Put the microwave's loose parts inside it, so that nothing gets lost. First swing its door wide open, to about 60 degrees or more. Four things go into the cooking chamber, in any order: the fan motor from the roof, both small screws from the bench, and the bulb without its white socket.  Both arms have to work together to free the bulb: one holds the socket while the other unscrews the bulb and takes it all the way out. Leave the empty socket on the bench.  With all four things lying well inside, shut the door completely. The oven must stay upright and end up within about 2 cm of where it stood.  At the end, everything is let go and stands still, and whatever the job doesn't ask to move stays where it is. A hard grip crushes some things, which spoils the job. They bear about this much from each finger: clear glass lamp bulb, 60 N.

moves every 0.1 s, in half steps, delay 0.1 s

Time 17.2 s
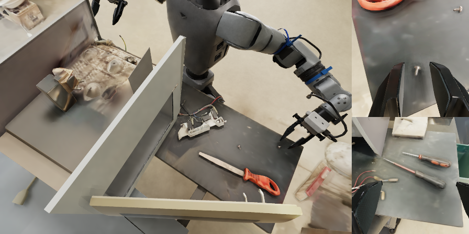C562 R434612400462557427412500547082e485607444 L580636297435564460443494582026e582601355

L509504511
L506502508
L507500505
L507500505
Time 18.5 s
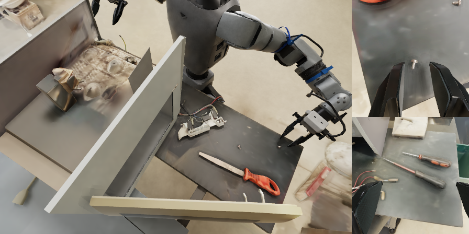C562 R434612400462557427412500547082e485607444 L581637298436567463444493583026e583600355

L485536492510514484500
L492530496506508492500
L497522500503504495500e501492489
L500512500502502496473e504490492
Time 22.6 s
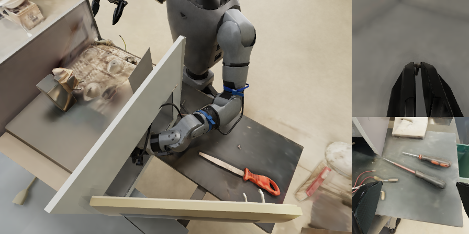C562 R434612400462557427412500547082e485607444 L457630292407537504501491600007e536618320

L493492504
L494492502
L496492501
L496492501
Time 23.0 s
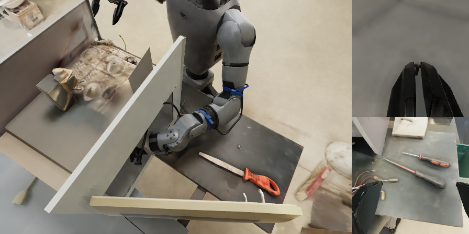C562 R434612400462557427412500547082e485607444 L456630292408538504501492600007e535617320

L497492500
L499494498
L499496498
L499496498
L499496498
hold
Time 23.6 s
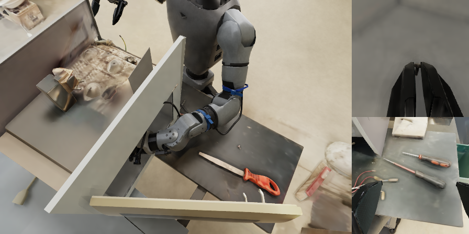C562 R434612400462557427412500547082e485607444 L456629293407537504502492600007e535617320

hold
L502500499500500500516
L500502500500500500516
L526498500500500500516
L554494499500500500506
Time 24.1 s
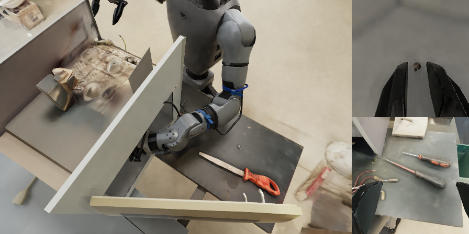C562 R434612400462557427412500547082e485607444 L456629292407537504501492600021e536617320

L595488502
L616480505500506503500
L629474505497512503500
L630464504494518502500
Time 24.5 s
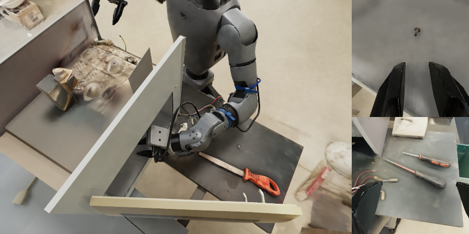C562 R434612400462557427412500547082e485607444 L474630292409540504502493600025e549617322

L633460504489528499500
L633456504486534496500
L635462503480542485500
L639470502475546476500
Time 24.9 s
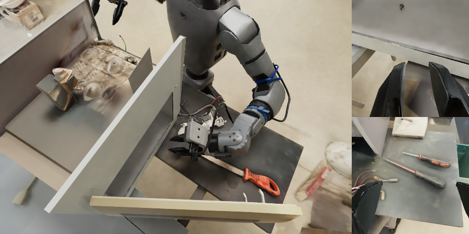C562 R434612400462557427412500547082e485607444 L497625294412544518519498598025e565609325

L642492502464546460500
L645512502454544447500
L642534505449540436500e543432521
L639544504447540433500e540436526
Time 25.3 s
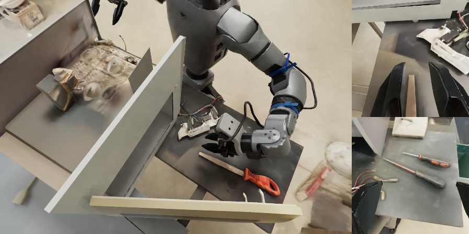C562 R434612400462557427412500547082e485607444 L520625296433568529547508588025e573600327

L624548506460542437500
L609546503471544443500
L588538502491538455500
L573532507506532464500e488458473
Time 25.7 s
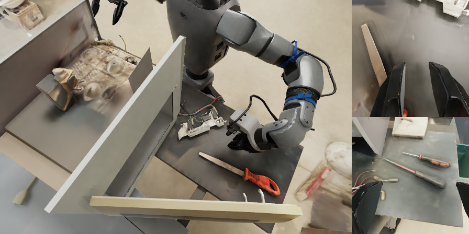C562 R434612400462557427412500547082e485607444 L539634299469592523571506571025e577592329

L546520506511516478500e488462476
L525510505509504490500
L507504502504496502500
L506500501
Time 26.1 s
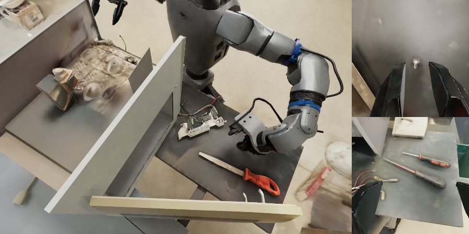C562 R434612400462557427412500547082e485607444 L546637300485595529579494561025e576587326

L506500501
L506500501
L504498499
hold
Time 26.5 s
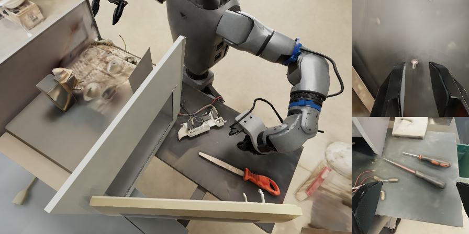C562 R434612400462557427412500547082e485607444 L546638300484594530579494561025e576587326

hold
hold
hold
hold
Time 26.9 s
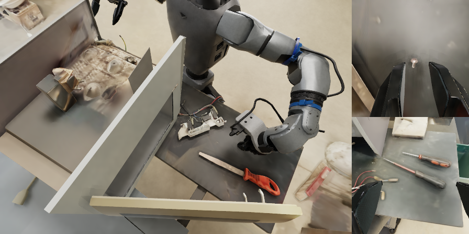C562 R434612400462557427412500547082e485607444 L546637300484594529578494562025e576587326

L500512500502506499500
L500522497500512500500
L501532502502512499500
L505536506502510496500e486488483
L506530508502506496500e488482486
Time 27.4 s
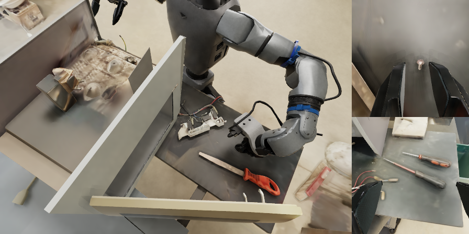C562 R434612400462557427412500547082e485607444 L545640299483594530581496559025e574588324

L506522508502504496500
L501514507501500502474
L501506504502502499474
L503504503502502499487
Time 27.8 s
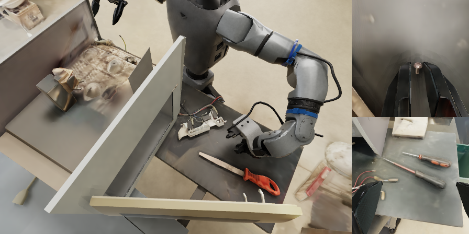C562 R434612400462557427412500547082e485607444 L546643300486594530582494557010e573586323

L503504503502502499494
L503504503502502499494
L503504503502500499494
L503504503
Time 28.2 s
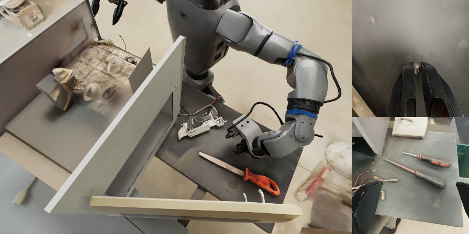C562 R434612400462557427412500547082e485607444 L546643300486594530582494556007e573586323

L503502503
L503504503
L503502503
hold
L503502503
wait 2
L490474500504494505494
L477444501505488509494
L425422497514468533494
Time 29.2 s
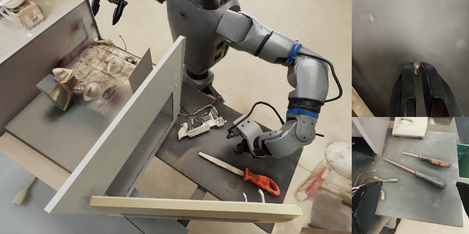C562 R434612400462557427412500547082e485607444 L546642300485594531581493559007e573585323

L375414490519452552494
L352428491531444568494e490490491
L354442496537444573494e487500487
L365458497542450579494
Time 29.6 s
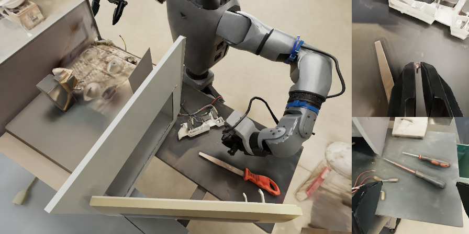C562 R434612400462557427412500547082e485607444 L528629299452581535563504577007e573584323

L375466500546456584494
L385480502549464584494
L387490505548470583494
L377504506539468556494
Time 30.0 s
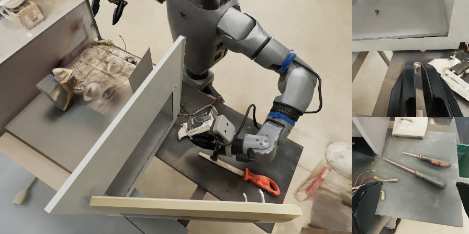C562 R434612400462557427412500547082e485607444 L506622297412535532537510592007e570594321

L368512503531464528494
L365520506521464491494
L363526510513468469494
L370528512507476458494
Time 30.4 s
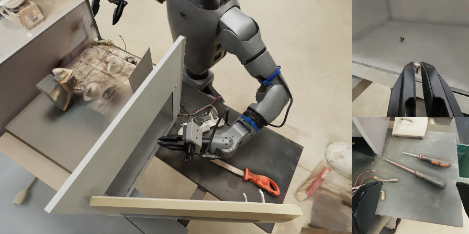C562 R434612400462557427412500547082e485607444 L484624295402515514513496599007e561607320

L377530511504480458494
L402530511503488469494e414526481
L424526509501494479494e423524491
L459514500497498490494
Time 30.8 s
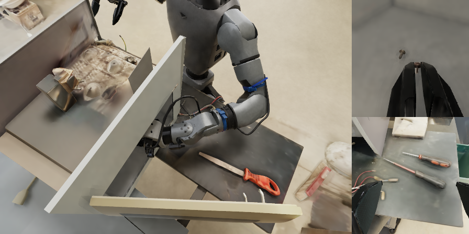C562 R434612400462557427412500547082e485607444 L463628297406534505502491600007e548609315

L482500497495498497494
L494498499
L496496501
L497496503
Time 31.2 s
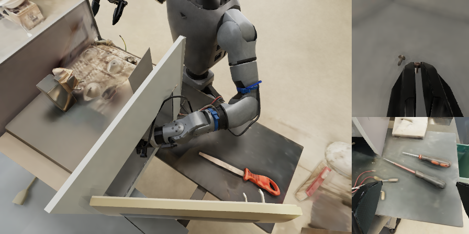C562 R434612400462557427412500547082e485607444 L459629297407537503500491600007e544611315

L497496503
L497496503
L497496503
L497498503
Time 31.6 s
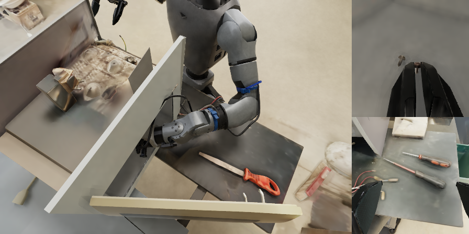C562 R434612400462557427412500547082e485607444 L459629297407537503500492600007e544611315

L497498503
hold
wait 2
L500498500500502500516
L500500500500502500516
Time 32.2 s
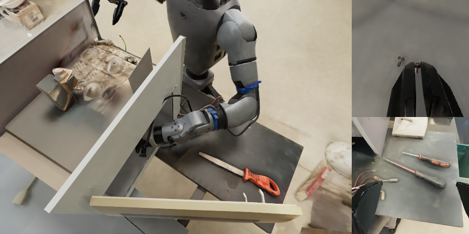C562 R434612400462557427412500547082e485607444 L459629297407537503500493600008e544611315

L530498499500500500516
L558490498498500501506
Re508488509 L598480502
Re509486511 L619478508501504504500
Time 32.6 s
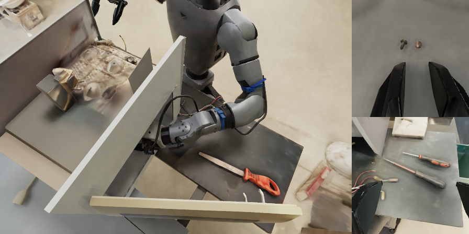C562 R434612400461557427412500547082e485607444 L467630297408540502499494600025e550609316

L630474512501510507500
L628470513499514508500
L626462520498520510500
L624456524496526511500e569448555
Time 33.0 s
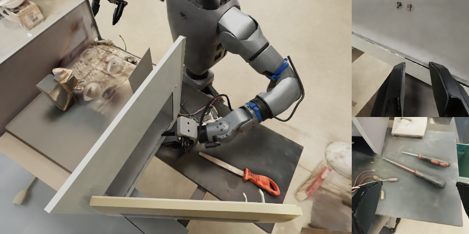C562 R434612400461557427412500547082e486605445 L492631300409541508504491599025e569599322

R514506486497484490494 L609442540490534516500e555464561
R528512471494468477494 L606450555486538514500
R541520458492454465490 L595466583484542508500
R545524454489450462493e472468510 L583476600482544510500
